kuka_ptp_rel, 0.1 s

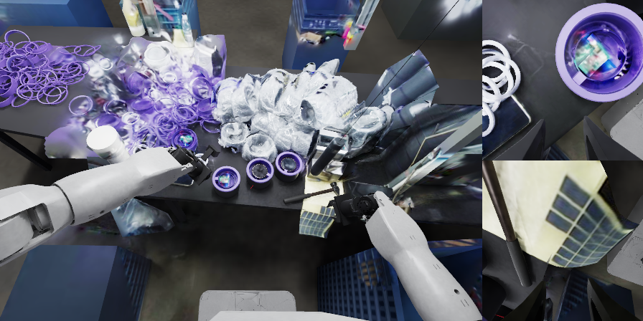R joints 7 -30 13 85 -126 -12 -59, 445 -300 93, 20 25 -95, -93 -25 -26, 35. L joints 47 44 -87 -78 57 39 5, 571 189 143, 23 -24 -94, -71 -70 0, 33. Torso joints -87. Base. Head 0 60. Camera 160 59 977, 50 -1 -87, 1 -100 2

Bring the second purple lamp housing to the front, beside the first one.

R: GRIP(36.4)
L: PTP_REL {A1 0.01, A2 0.40, A3 0.03, A4 -0.50, A5 0.03, A6 -0.01, A7 -0.03}
L: GRIP(33.7)
